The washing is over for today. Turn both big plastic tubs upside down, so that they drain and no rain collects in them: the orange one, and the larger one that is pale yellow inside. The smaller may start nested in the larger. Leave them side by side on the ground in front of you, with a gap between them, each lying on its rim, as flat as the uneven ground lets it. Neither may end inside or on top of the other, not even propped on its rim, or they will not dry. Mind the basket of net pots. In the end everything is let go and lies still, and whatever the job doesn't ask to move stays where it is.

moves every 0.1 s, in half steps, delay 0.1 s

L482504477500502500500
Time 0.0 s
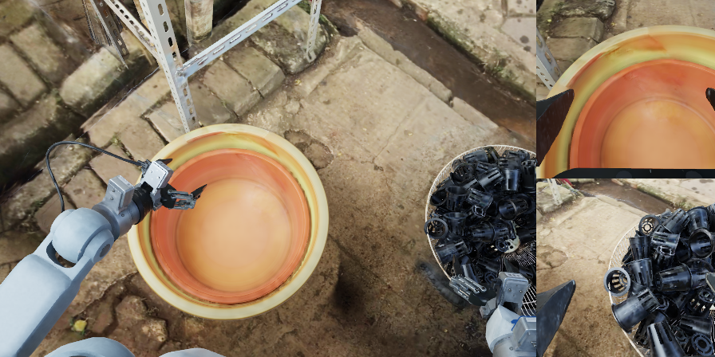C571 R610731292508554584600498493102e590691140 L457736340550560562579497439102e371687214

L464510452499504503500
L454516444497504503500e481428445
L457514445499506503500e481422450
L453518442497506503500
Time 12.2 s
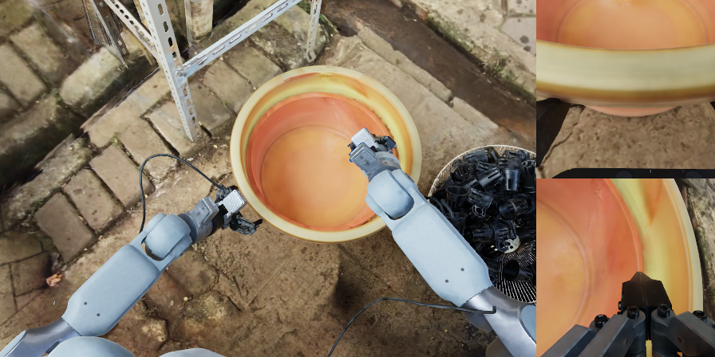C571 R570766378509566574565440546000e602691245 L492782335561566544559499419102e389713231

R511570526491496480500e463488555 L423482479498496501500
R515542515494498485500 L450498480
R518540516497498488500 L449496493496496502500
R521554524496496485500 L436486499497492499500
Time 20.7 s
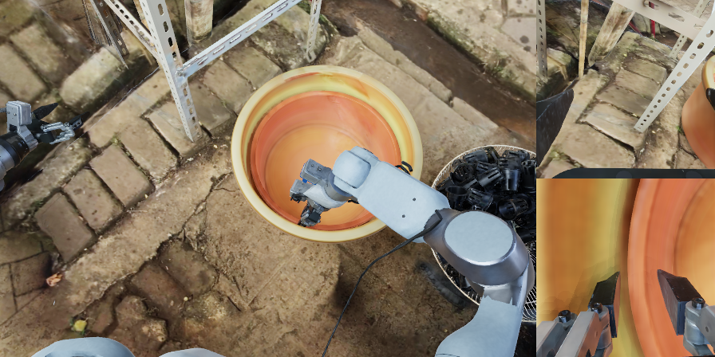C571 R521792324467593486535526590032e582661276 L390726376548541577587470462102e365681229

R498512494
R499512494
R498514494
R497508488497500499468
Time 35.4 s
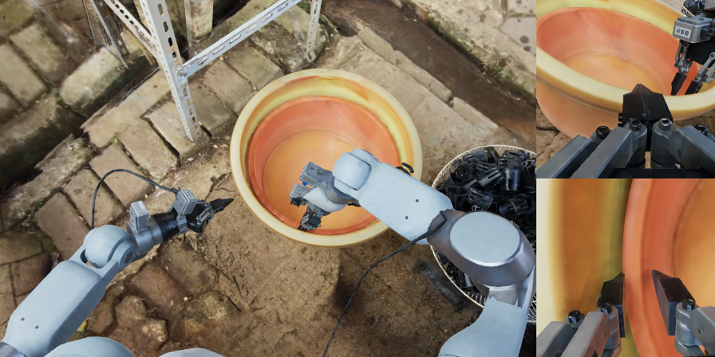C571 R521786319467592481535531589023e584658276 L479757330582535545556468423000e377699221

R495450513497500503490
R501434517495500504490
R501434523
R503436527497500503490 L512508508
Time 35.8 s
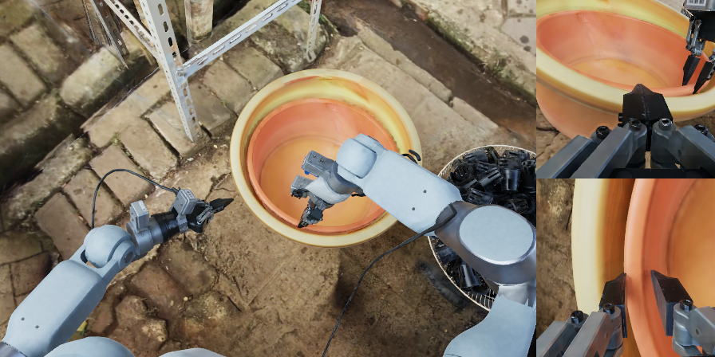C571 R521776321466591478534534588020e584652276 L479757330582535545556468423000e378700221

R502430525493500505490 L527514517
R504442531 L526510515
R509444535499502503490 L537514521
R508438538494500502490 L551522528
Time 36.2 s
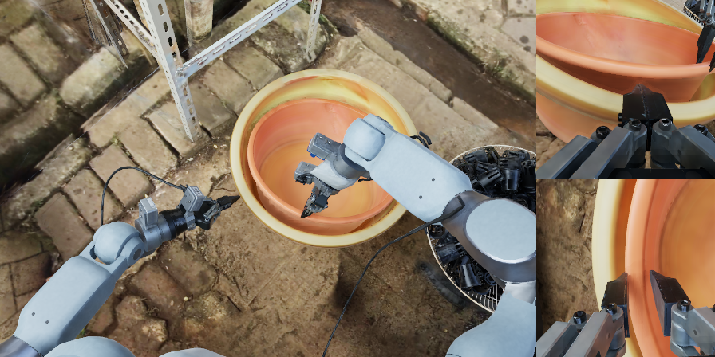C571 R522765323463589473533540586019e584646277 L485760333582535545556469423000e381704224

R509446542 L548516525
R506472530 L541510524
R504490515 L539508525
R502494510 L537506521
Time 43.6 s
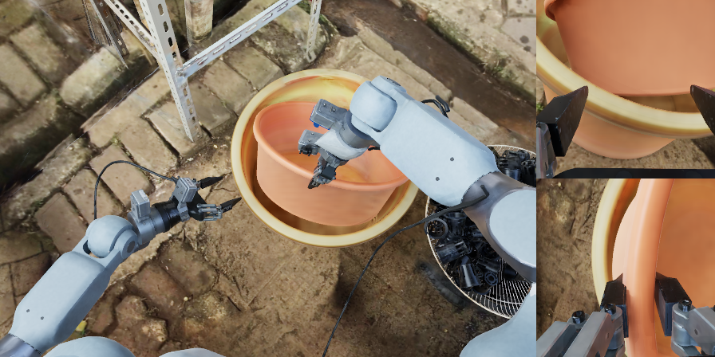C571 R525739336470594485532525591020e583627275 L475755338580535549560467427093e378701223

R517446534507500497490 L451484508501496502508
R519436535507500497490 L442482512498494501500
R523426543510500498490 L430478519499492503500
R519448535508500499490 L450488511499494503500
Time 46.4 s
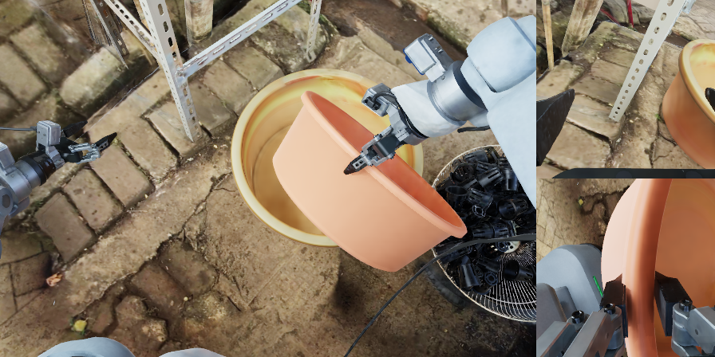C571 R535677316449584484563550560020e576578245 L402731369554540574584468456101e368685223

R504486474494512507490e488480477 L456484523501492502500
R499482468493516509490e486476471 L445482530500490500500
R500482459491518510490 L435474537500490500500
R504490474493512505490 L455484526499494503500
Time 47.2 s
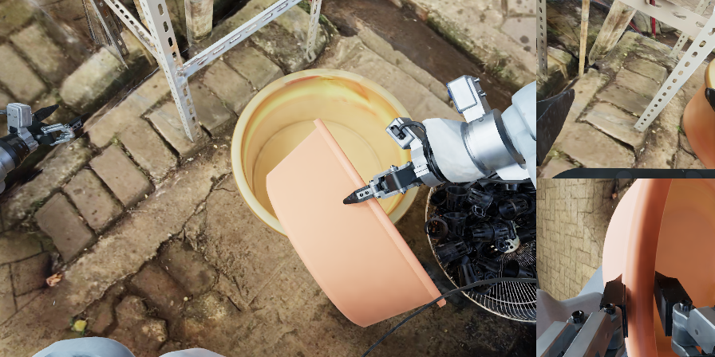C571 R532670299429569488563570534020e575571232 L390727376548541577587469462101e366683228

R488482451487522525490
R486482458488522529490
R483484466487520532490
R482484473487518532490
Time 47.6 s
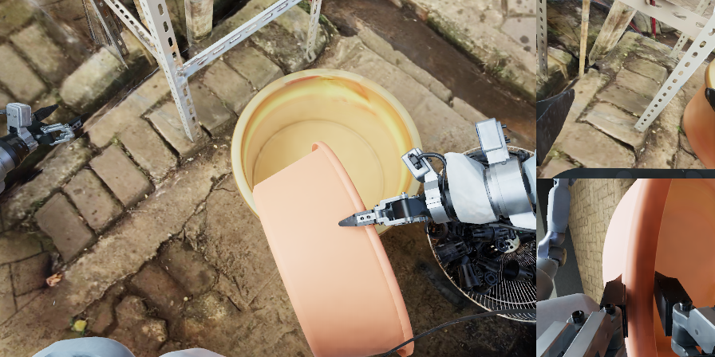C571 R528667290415552494551585517020e581571226 L389727376548541578587469462101e366683228

R477482486489516535490
R476484495490514537490 Le496488500
R476488506492512536490e562544513 Le494488501
R475488513492510536490e566552517
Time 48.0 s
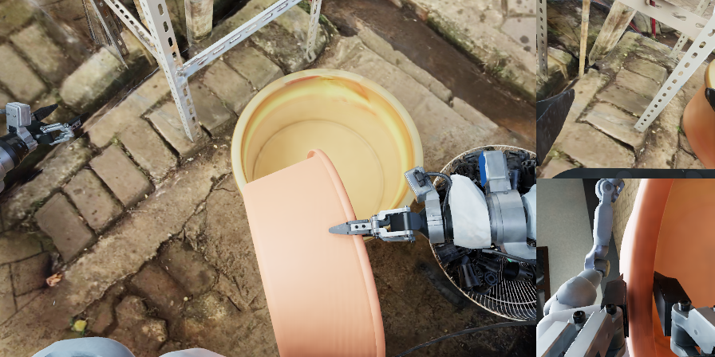C571 R522664289403525502525597505018e591578228 L389727376548541577587469462101e366682228

R470488522492508538482
R462486527491506541482
R463496535492504538482
R462500543494502537490e559600555
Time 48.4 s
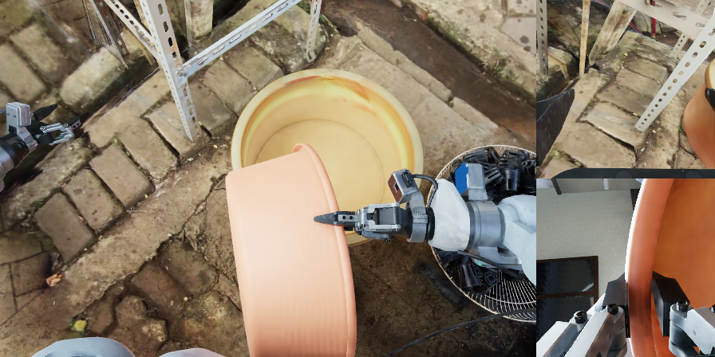C571 R515662293400501505501600498018e600590236 L389727376548541577587469462101e365682229

R455504548495502539490e561620556
R452506551493504540490
R470506532497502523490
R468514527498502520490e525588528
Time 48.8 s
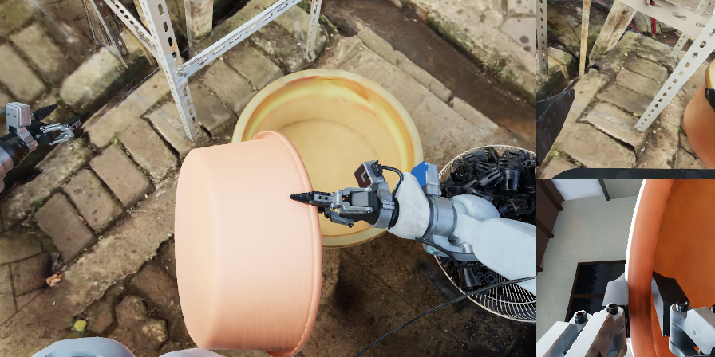C571 R506665301403478507478597493018e607611248 L389727376548541577587469462101e365682229

R459520535498504525490e528618534
R456522534497504528490
R453528527499506522490
R450536519500508520490e502614525
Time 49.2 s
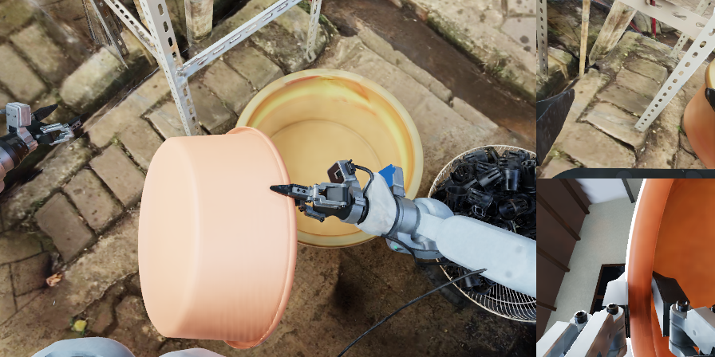C571 R495672307408461511460592493018e608633256 L389727376548541577587469462101e365682229

R447540514499508518490e506628513
R469524513499508513490
R468526507500508511490
R459536505500510511490e493600499
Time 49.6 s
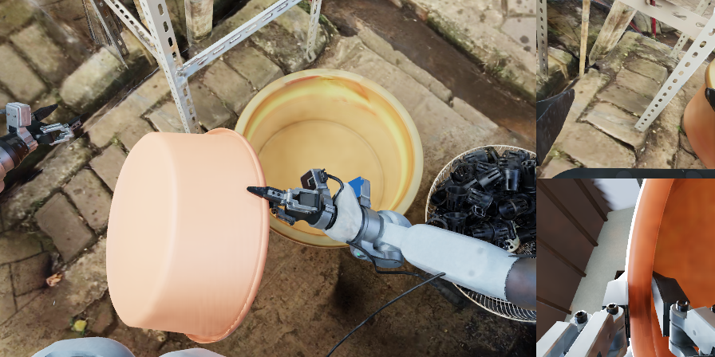C571 R488678309413454516453588495018e607650259 L389727376548541577587469462101e365682229

R450546500498510512490e491622489
R471528504500508511490
R470528502501508508490
R462538497502512506490e480588485
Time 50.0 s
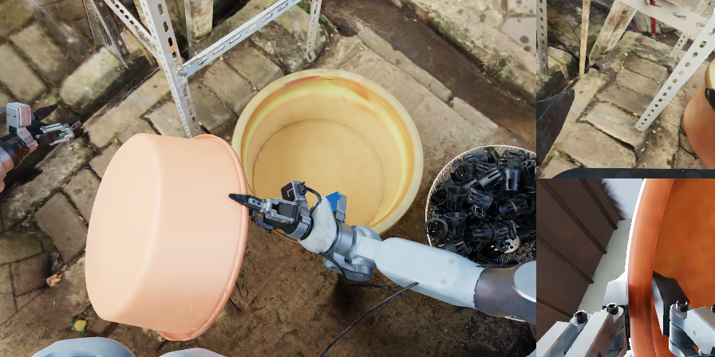C571 R479687308417450522448585497018e604668258 L389727376548541577587469462101e365682229

R453550492501512506490e478606475
R471532499501510506490
R471530499502510506490
R463540494502512504490
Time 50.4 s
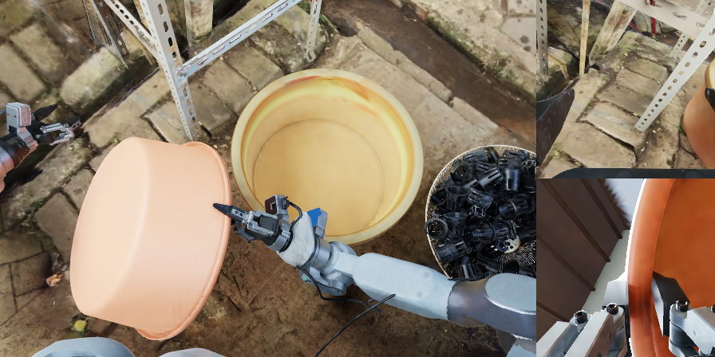C571 R470697307420447529445583502018e598685254 L389727376548541577587469462101e365682229

R455552487500512504490e463586470
R470534491502508504490e476572465
R474536500502510504490
R467540499503514503490 Le496490500
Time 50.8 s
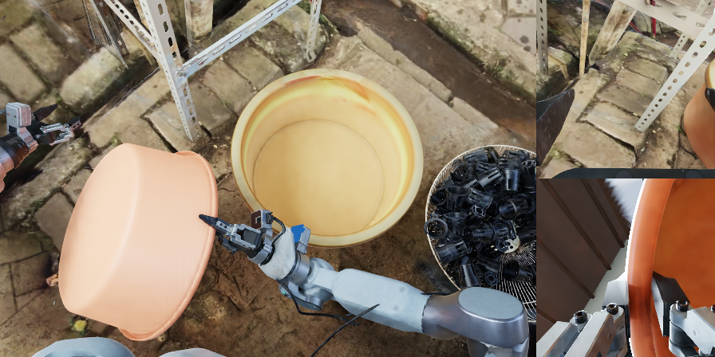C571 R463707305424446535444583506018e591697250 L389727376548541578587469462101e365681229

R456552488501514502490 Le496490500
R470536491501510502490e467554469
R475538491501510502490e466556460
R473548498501516502490
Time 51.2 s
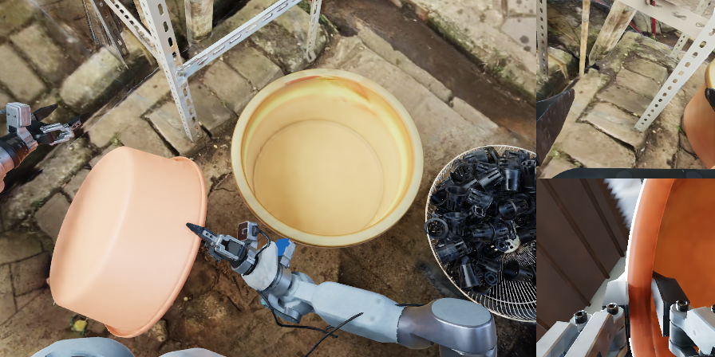C571 R457715303427445540444582510018e584706247 L389727376548541577587469462101e365680229

R464558492503516501490
R475536493503510501490
R485538491500512500490e465546450
R487552486503520501490e456556432
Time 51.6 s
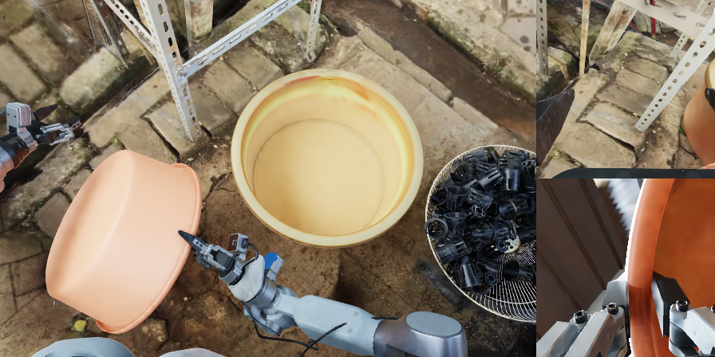C571 R452724301431445546445582516018e575716240 L389727376548541577587469462101e365680229

R488550488498518501490
R502544490500508500490
R519542494
R536546489499500494490e519510457
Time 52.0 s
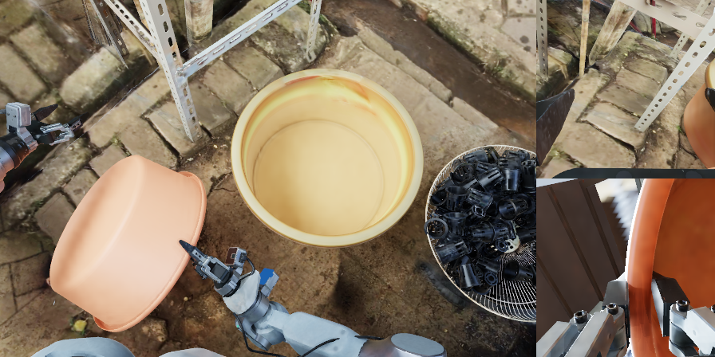C571 R453737298434446552447583519018e573722230 L389727376548541577587469462101e365680229

R548542479496500485490e551502447
R547526488495502489490
R538516488497500488490
R534518483496498485490
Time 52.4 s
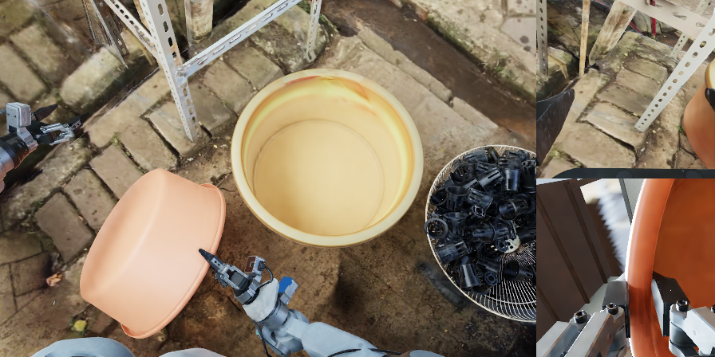C571 R461743295430454554455588516018e579721224 L389727376548541577587469462101e365680229

R537528484494498481490
R519524488496498486490e530490478
R513520490498500490490e519496479
R517524493495500489490
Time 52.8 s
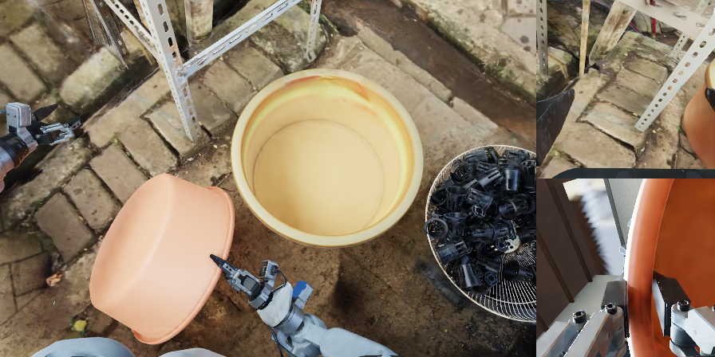C571 R467746293426462555462592514019e587718222 L389727376548541577587469462101e365680229

R518526490497500488490
R513522490498498490490
R509520492498498490490
R510520493499498492490
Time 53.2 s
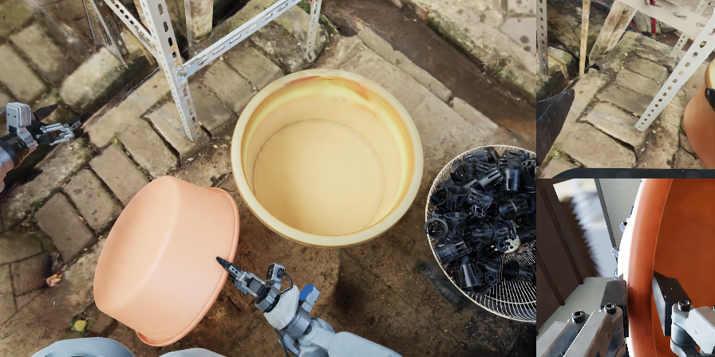C571 R470750292424467556468594512020e591716219 L389727376548541577587469462101e365680229

R508520492497500493490
R508520492497500493490
R509520492499500492490
R504516494499498494490
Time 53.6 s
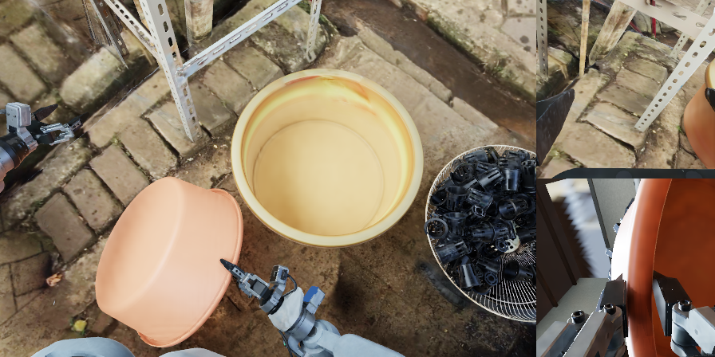C571 R472752291423470557471595511020e593715219 L389727376548541577587469462101e365680229

R500512496
R499510498
R498510496
R498510496
R498510496
R498510496
R498510496
R499510498
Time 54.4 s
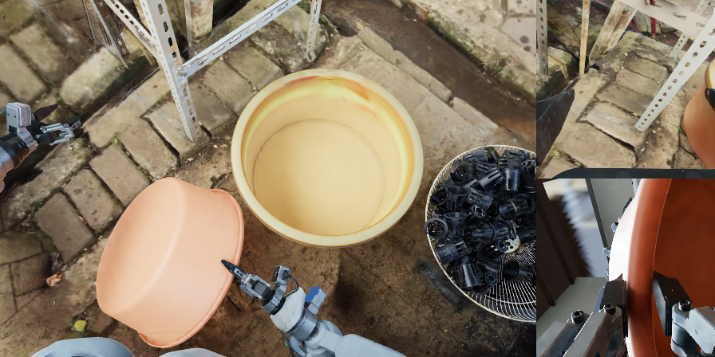C571 R472752291423470556471595511020e594715219 L389727376548541577587469462101e365680229

R499510498
R499508498
R499508498
R499508498
R520528485494500487520
R538548471492500477520
R529530477496500485516
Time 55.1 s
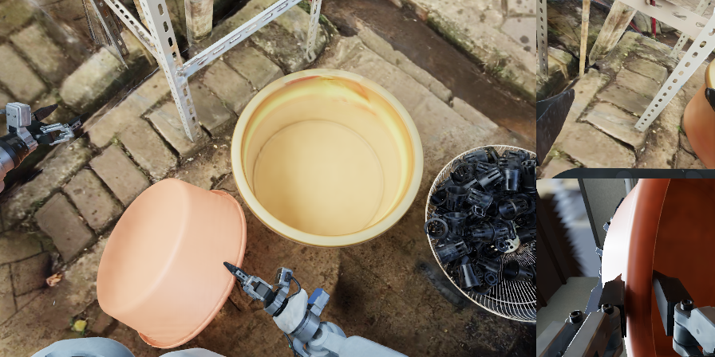C571 R477759288420481557481598507034e597712217 L389727376548541577587469462101e365680229

R524516490496500486524
R531528491495500478520
R528524494496500485513
R519522494497500493521e510494483
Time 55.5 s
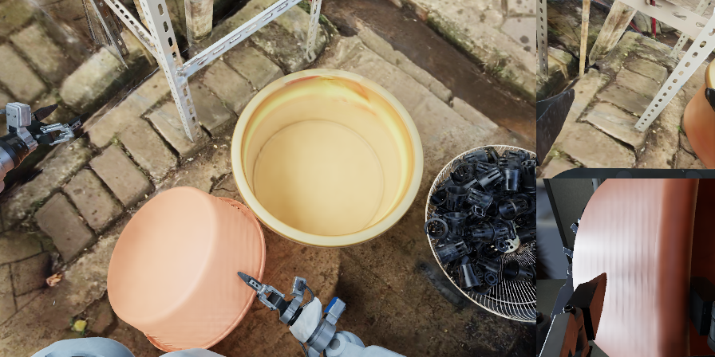C571 R483767285418494557494600503057e603708214 L389727376548541577587469462101e365680229

R523538492493500490518e508498479
R530548494493502488512
R512546503498500494515
R494556507499500498512
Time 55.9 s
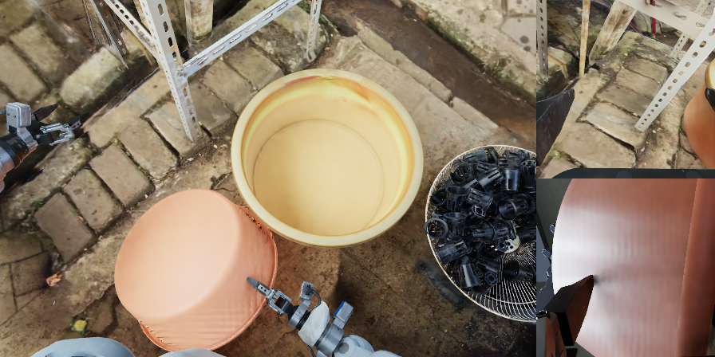C571 R486776283418502557501600499079e603708213 L389727376548541577587469462101e365680229

R490554507499500498508
R482552510500500500512
R474556516500500500510e446542501
R475550513500502500507e451538497
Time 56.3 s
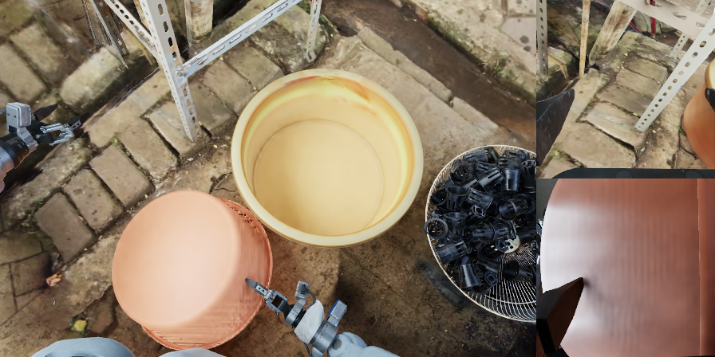C571 R481789285417503556503600498096e594715215 L389727376548541577587469462101e365680229

R479550518499504498506
R475558517
R477550517499500498500
R487554510496502495500
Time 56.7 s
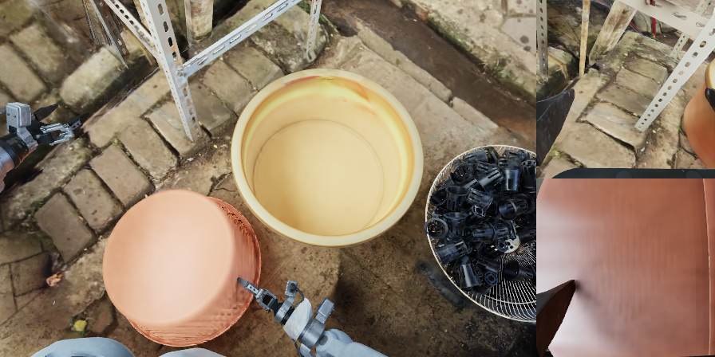C571 R477799286417505556504600497102e585721216 L389727376548541577587469462101e365680229

R497554508495502493500e465520493
R494542502496500495500
R504530505495502493500
R507524501494502492500
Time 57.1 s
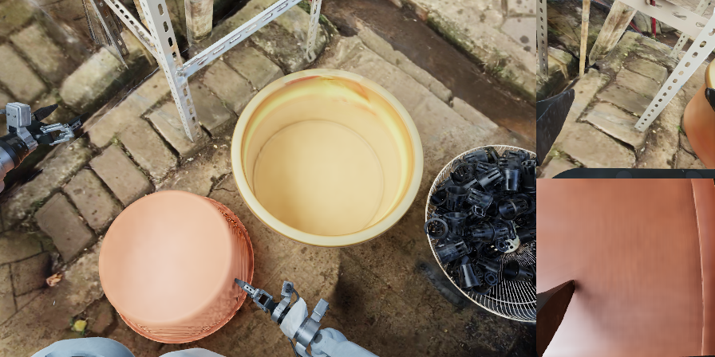C571 R477810286418513556510599493102e580724216 L389727376548541577587469462101e365680229

R506518499495502493500
R504510498495502493500
R504506498495500493500
R502500499497500497500
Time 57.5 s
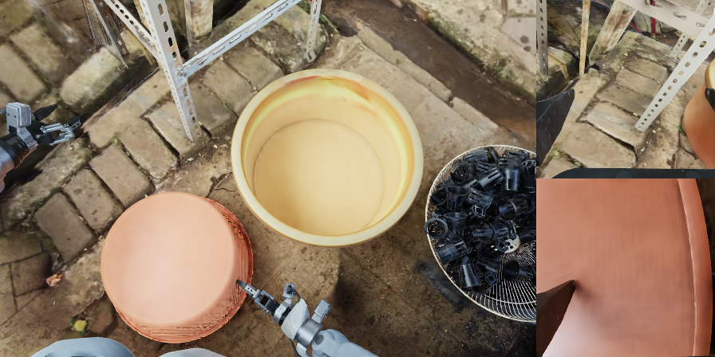C571 R479815285420521555517598488102e581723215 L389727376548541577587469462101e365680229

R503498503498500496500
R504500500496500495500
R505500502495502493500
R503496503496502495500
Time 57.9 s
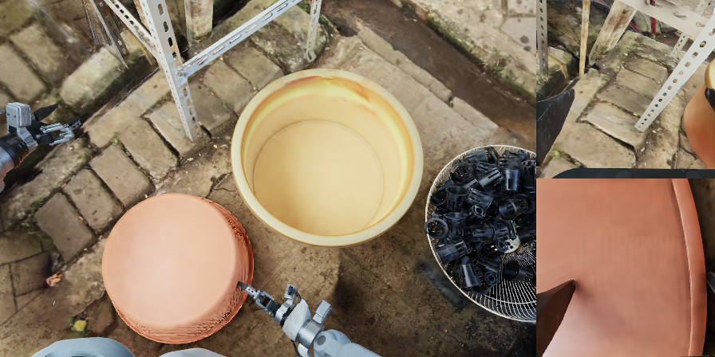C571 R481817284421528555523596484102e584722215 L389727376548541577587469462101e365680229

R497490503
R498492505
R498494505
R498492505
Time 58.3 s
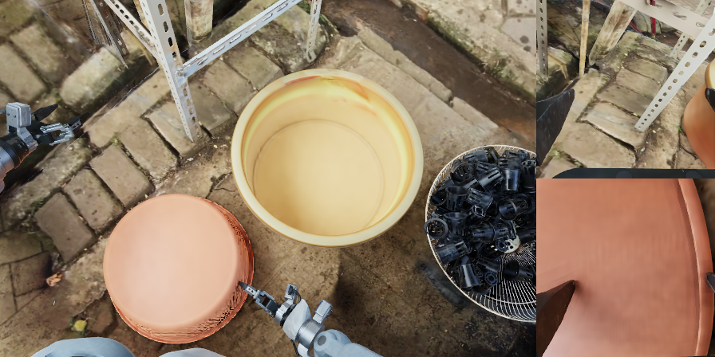C571 R480817284421529554523596483102e586721215 L389727376548541577587469462101e365681228

R498494505
R497494503
R499494503
R499494503
R499494503
R499496503
R500496504
R499496503
R499496503
R499496503
R499496503
R503494503499500498500 L527510502501496506477
R509492501498500496500 L556520504501494513477
R513492499498500494500 L581522500502496514484
R519494488497500493500 L580518503503496516500
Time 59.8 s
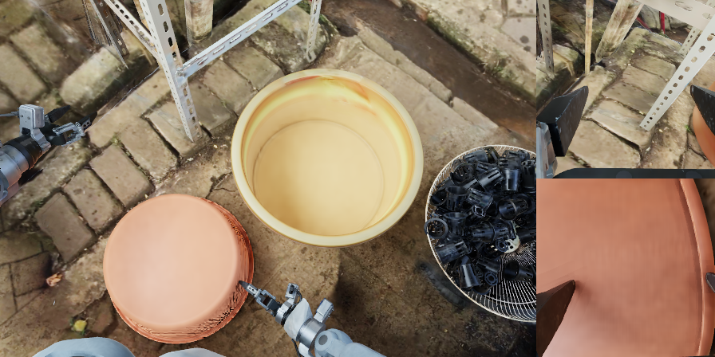C571 R482816284422532554526595482102e589719214 L396731377540545580592477467079e366683227

R524492481495500493500 L581516502500496515500
R527492477494500492500 L581516502500496515500
R524476481493500490500 L581516502500498515500
R519460483494500492500 L581520502500498515500
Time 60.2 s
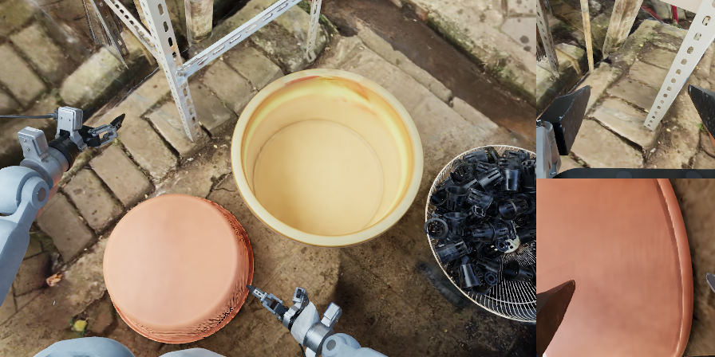C571 R489815280425540553533592477102e596714212 L410736378530550581595489472079e367686229

R513450486495498493500 L580518505500498515500
R518444481496500495500 L582516504497498514500
R525434478e547462458 L579514505497496514500
R526434474e545460452 L579514505500496515500e508510555
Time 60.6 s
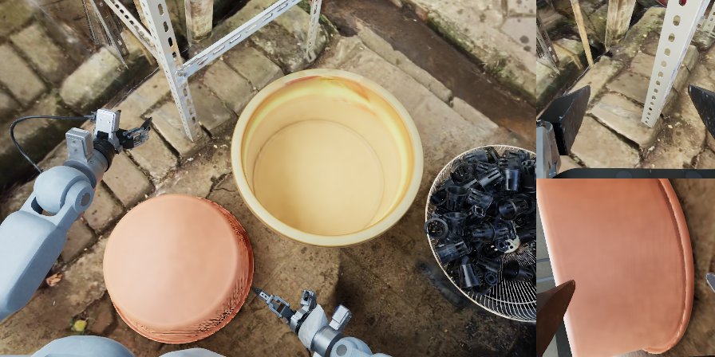C571 R494804276427545552537589475102e605707208 L424740379520554582597500476079e369689236

R514456487 L555508502499500509500e500494539
R518460486497502499500 L555508500497502508500
R533454475 L557512506497496512500
R543446473498504496500 L579514505497498514500
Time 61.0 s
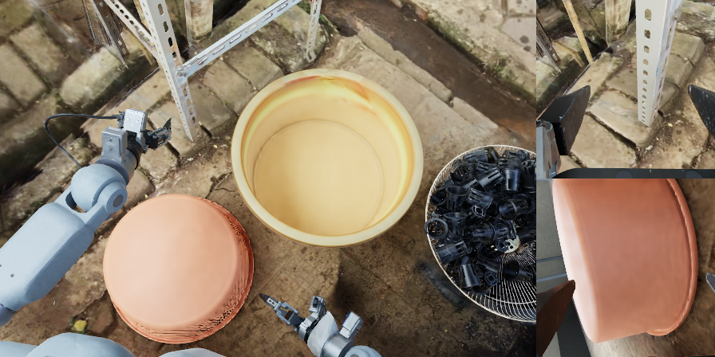C571 R500795272428546552537589473102e612700201 L434743379512557581597509479079e371692245

R523466482 L554506505499500507500e514506548
R519466479497502499500 L553504508498500505500e514502553
R536462472497504497500 L557508510495498513500
R549456466496506495500 L579514505492498512500
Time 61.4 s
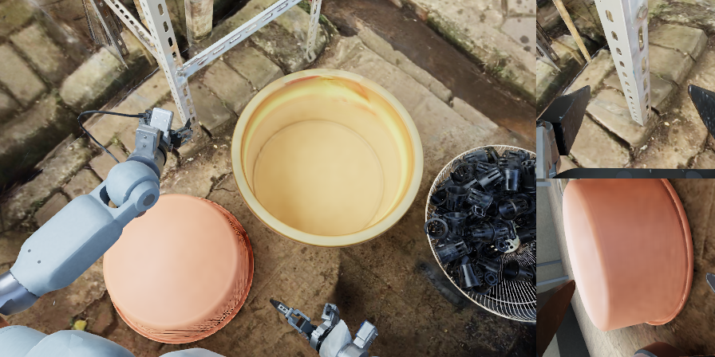C571 R507788267431549553539587470102e618691195 L446746380507561579597516480079e377697255

R525470476e515466465 L549504507499498507500e528512549
R525472478497502499500e513466464 L548504510496500506500e524500555
R540466472497504497500 L553510512490498513500
R552464465495506493500 L576510511491498508500
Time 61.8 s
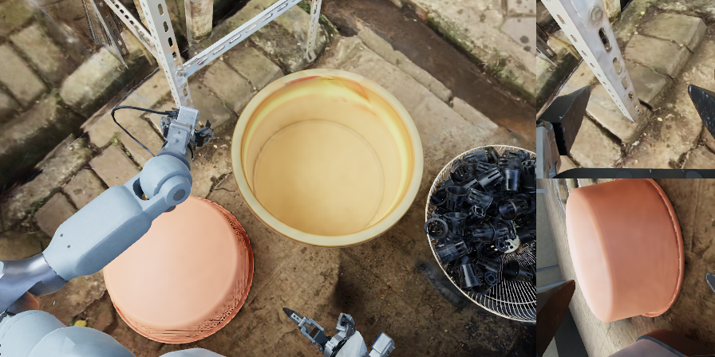C571 R516781261434553554540585466102e623680187 L458749382499565576596523481079e387702266

R527474477 L549504507495500504500e534502549
R527476476498504496500 L544502512491500504500e520474567
R542472467496506495500 L553504517484500509500
R552470458493506494500 L573502519483502507500
